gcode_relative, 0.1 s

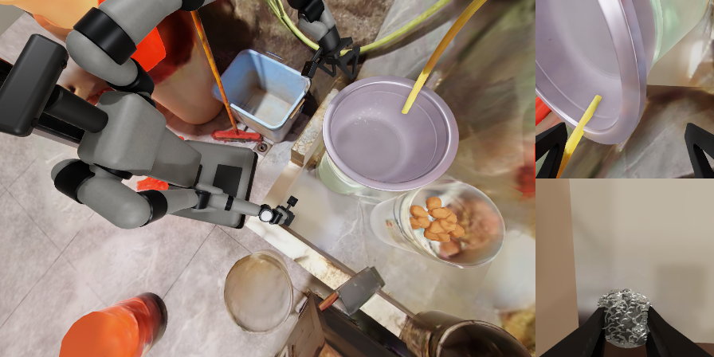R 434 -109 52, 6 23 -97, 92 -40 -3, 28. L 564 339 551, 57 -27 -77, -53 60 -60, 88. Camera 465 -149 1063, -16 21 -97, 98 17 -12

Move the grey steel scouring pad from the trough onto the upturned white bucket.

T1 G91 G1 X1.3 Y0.1 Z6.3 A0.2 B0.3 C0.0 S19.9
T2 G91 G1 X0.0 Y0.0 Z0.0 A0.0 B0.0 C0.0 S90.0
